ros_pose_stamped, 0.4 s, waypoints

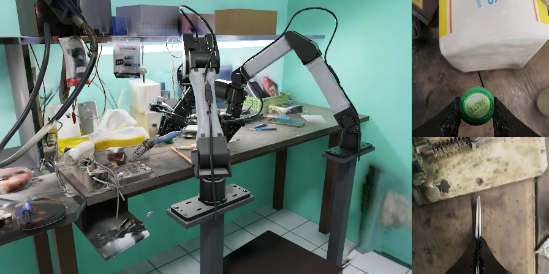R 364 -66 14, 2 26 -97, 99 -13 -1, 4. L 406 200 66, 22 60 -77, 94 -34 0, 31. Camera -567 785 416, 75 -60 -30, -62 -78 1
right_pose: {position: {x: 0.3643, y: -0.0661, z: 0.0141}, orientation: {x: -0.745, y: -0.654, z: -0.094, w: 0.092}}
right_gripper: {position: 0.0040}
left_pose: {position: {x: 0.4064, y: 0.2003, z: 0.0659}, orientation: {x: -0.771, y: -0.538, z: -0.278, w: 0.195}}
left_gripper: {position: 0.0310}

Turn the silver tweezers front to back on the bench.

right_pose: {position: {x: 0.3647, y: -0.0673, z: 0.0261}, orientation: {x: -0.745, y: -0.654, z: -0.092, w: 0.091}}
right_gripper: {position: 0.0005}
left_pose: {position: {x: 0.4133, y: 0.1927, z: 0.0732}, orientation: {x: -0.783, y: -0.522, z: -0.282, w: 0.190}}
left_gripper: {position: 0.0204}
